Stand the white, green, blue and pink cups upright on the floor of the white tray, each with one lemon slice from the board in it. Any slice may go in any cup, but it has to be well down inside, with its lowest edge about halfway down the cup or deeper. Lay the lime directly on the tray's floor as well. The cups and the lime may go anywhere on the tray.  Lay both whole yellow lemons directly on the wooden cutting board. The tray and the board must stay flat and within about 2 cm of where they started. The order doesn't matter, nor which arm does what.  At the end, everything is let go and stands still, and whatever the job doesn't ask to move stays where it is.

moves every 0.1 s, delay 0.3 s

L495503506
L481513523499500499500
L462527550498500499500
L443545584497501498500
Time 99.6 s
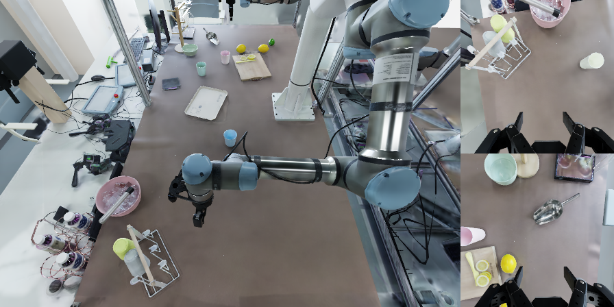C554 R506703741502600506498494600088 L474693326497600501521500598088

L431562619497501498500
L444553603
L447564626
L464548596
L468557617
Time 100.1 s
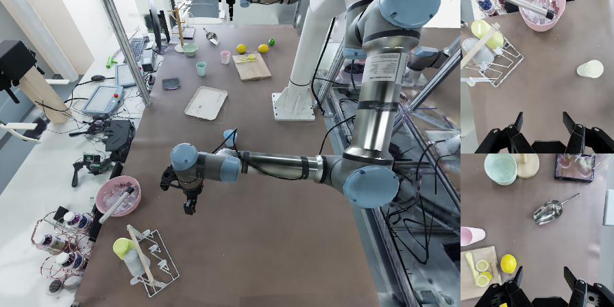C554 R506703741502600506498494600088 L462702343499600499521502598088

L478543590
L482551607502500499500
L488551609
L493546598
L496534573
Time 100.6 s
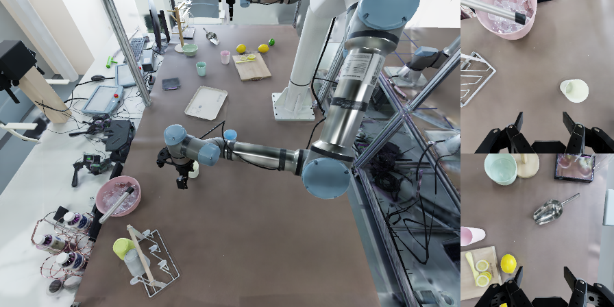C554 R506703741502600506498494600088 L450718374499600498521502598088

L499521547
L500511526
L500505514
L500502507
L499501504
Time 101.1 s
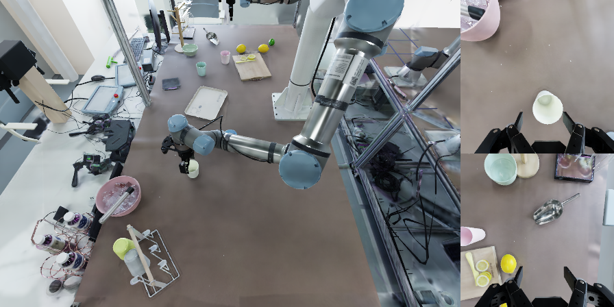C554 R506703741502600506498494600088 L448730399500600499521501598088

L499501502
hold
hold
hold
hold
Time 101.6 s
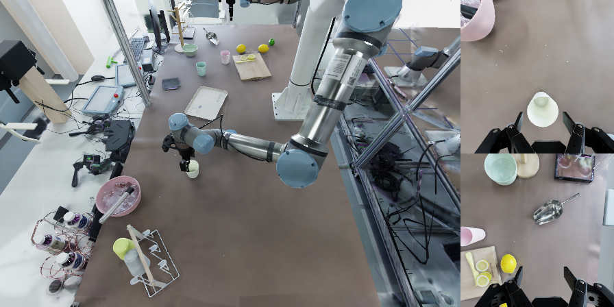C554 R506703741502600506498494600088 L448731402500600499521501598088

L501502500
L502505500
L502509500
L502512500
L501515500
L501517499
L500518500
L500519500
L500517500
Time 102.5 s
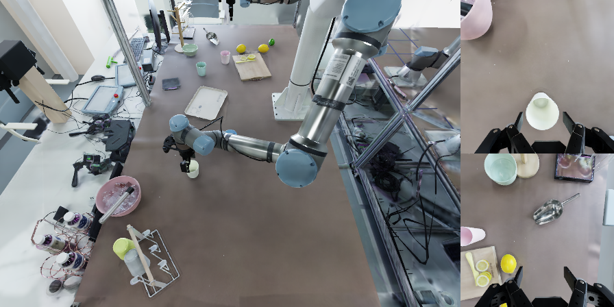C554 R506703741502600506498494600088 L448734402500600499522501598088

L500516500
L500512500
L500509500
L500505500
L501502500
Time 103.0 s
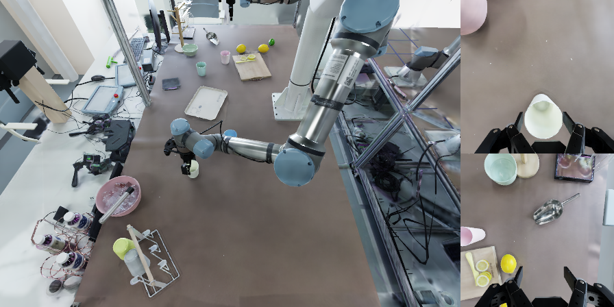C554 R506703741502600506498494600088 L448739402500600499522501598088

L501499500501499500460
L501498500501499500460
L501497500501499500460
L500496500
L500494499500500500460
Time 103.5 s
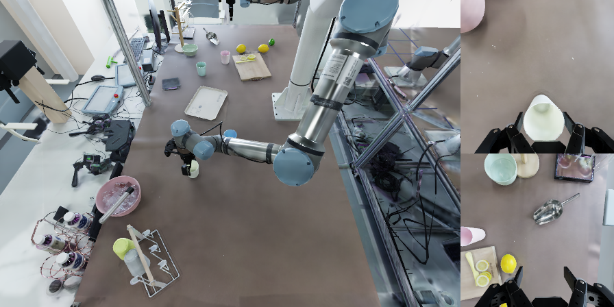C554 R506703741502600506498494600088 L448740402500600499521501598088

L500493499500500500460
L500485498500500500460
L500478498
L499467509
L499458519
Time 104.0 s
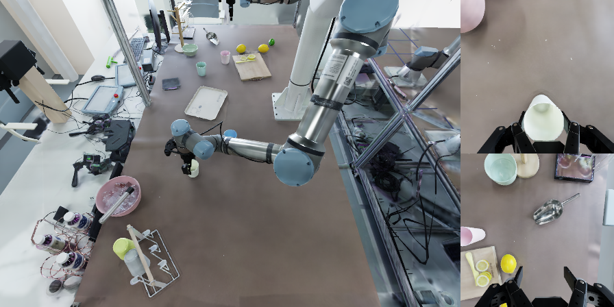C554 R506703741502600506498494600088 L448739403500600500521500598077

L498452538
L497449555
L496449564
L496451568
L497458562
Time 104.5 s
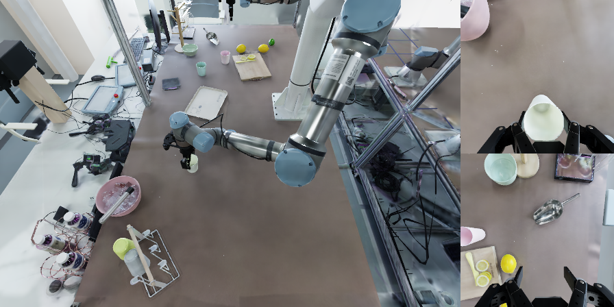C554 R506703741502600506498494600088 L448730407500600500521500598077

L498465555
L499473542
L500480532
L500487520
L500492512
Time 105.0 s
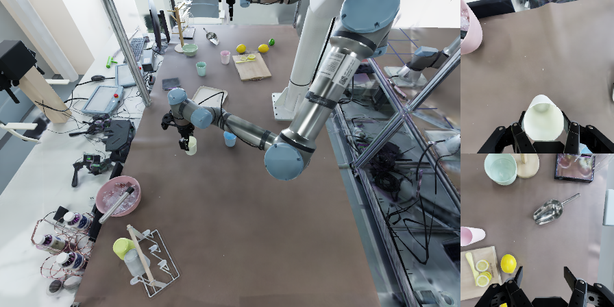C554 R506703741502600506498494600088 L447717425500600500521500598077

L500496507
L500498503
L500499502
hold
hold
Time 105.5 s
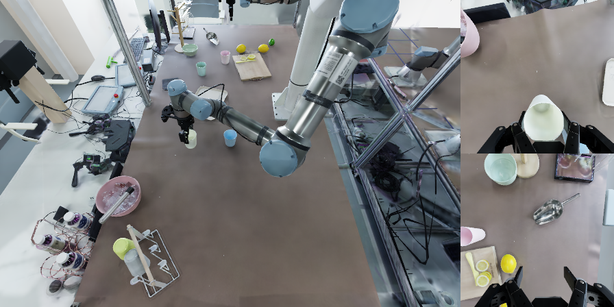C554 R506703741502600506498494600088 L447713431500600500521500598077

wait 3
L497503508
L487513533
L476526572499500500490
L467539617
L472534605
L475539637
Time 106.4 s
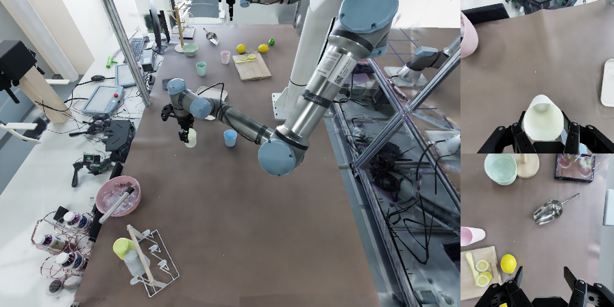C554 R506703741502600506498494600088 L446714435500600500521500598077

L484529605
L490532636
L495523605
L503524633
L505517603
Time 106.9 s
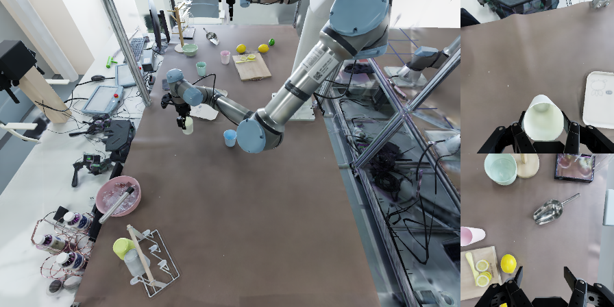C554 R506703741502600506498494600088 L438724468500600499521501598077

L513517621
L519514622
L520511607
L516507579
L511503549
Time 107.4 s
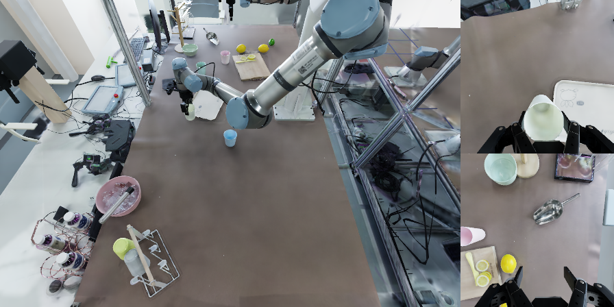C554 R506703741502600506498494600088 L438731503500600499521501598077

L506502526
L503501513
L501500506
L500500503
hold
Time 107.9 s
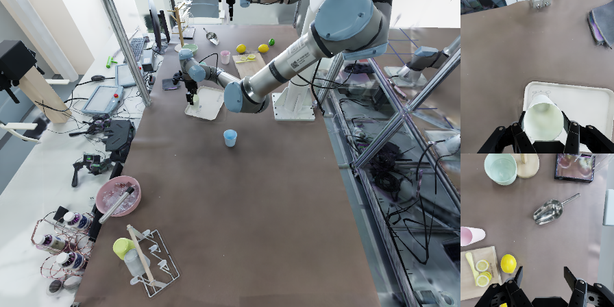C554 R506703741502600506498494600088 L442733525500600499521501598077

hold
hold
hold
hold
L500503499
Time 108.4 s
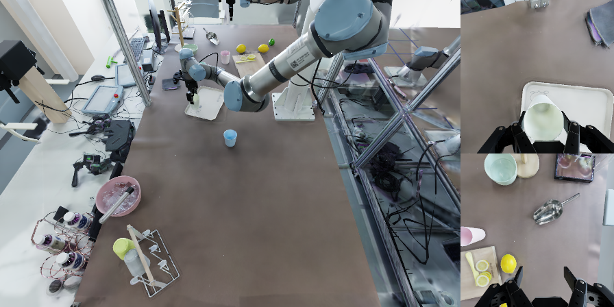C554 R506703741502600506498494600088 L442733526500600499521501598077

L499506499
L499510499
L499512499
L500513500
L500512500
L500511500
L500509500
L500507500
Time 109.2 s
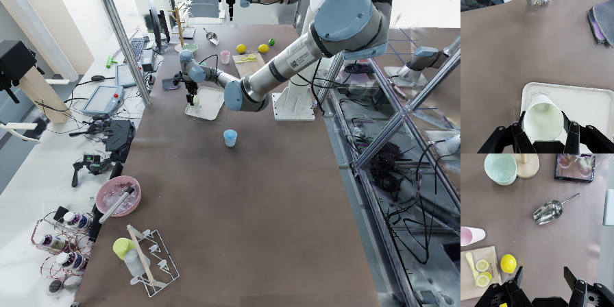C554 R506703741502600506498494600088 L442736526500600499521501598077

L500505500
L501503500501500500514
L501502501501500500511
L501501501501500500511
L501500500500500500511
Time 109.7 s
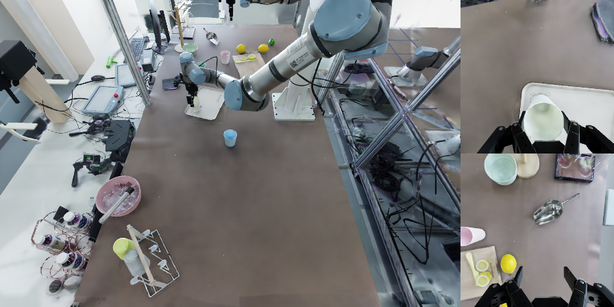C554 R506703741502600506498494600088 L442738526500600499521501598077

L501492499500500500510
L501484498
L503469495
L504456491
L514448476
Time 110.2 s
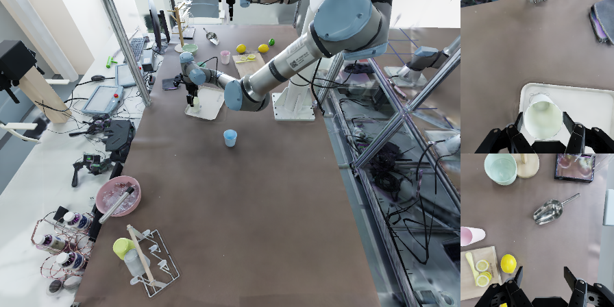C554 R506703741502600506498494600088 L442738526500600500521500598087

L525444462
L533447453
L538450448
L535457451
L531464456
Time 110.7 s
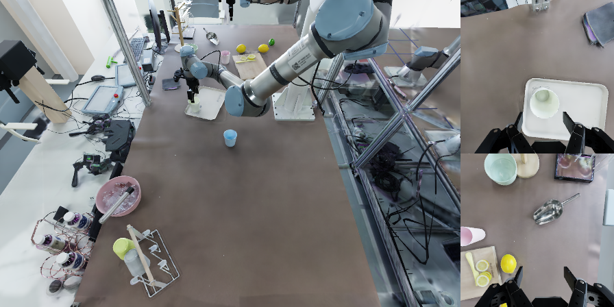C554 R506703741502600506498494600088 L446726523500600500521500598087

L523472466
L517479474
L510486482
L505491489
L502495493
